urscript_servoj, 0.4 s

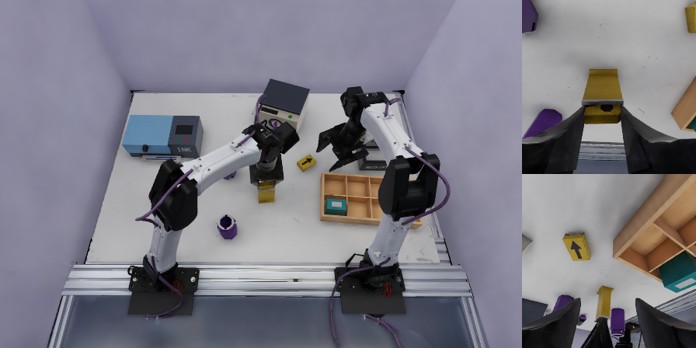R joints 8 109 96 -75 -8 71, 343 -192 133, 1 15 -99, -89 -46 -7, 73. L joints -48 116 103 -67 -13 -54, 276 1 106, 26 2 -97, 10 -99 1, 45. Camera -150 10 957, 47 1 -88, 0 -100 -1
servoj([0.1472, 1.8982, 1.6781, -1.3139, -0.1373, 1.2370]) # right
rq_move(40) # right
servoj([-0.8395, 2.0294, 1.7965, -1.1647, -0.2277, -0.9365]) # left
rq_move(121) # left

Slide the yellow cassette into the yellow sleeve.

servoj([-0.8395, 2.0303, 1.7965, -1.1647, -0.2277, -0.9359]) # left
rq_move(39) # left
